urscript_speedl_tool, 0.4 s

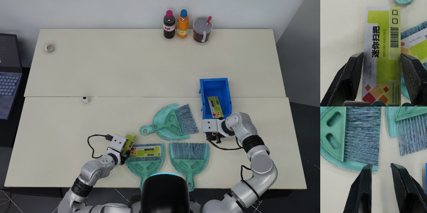R 167 1019 337, -49 87 -3, -4 1 100, 21. L -167 1073 302, 28 77 57, 90 -1 -43, 44. Camera 1117, -2 91 41, 100 2 0

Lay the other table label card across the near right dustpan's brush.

speedl(in_tool([0.000, 0.006, -0.005, -0.05, 0.02, 0.09]), a=5) # right
rq_move(187) # right
speedl(in_tool([0.086, 0.213, 0.068, -0.73, 0.00, 0.86]), a=5) # left
rq_move(151) # left
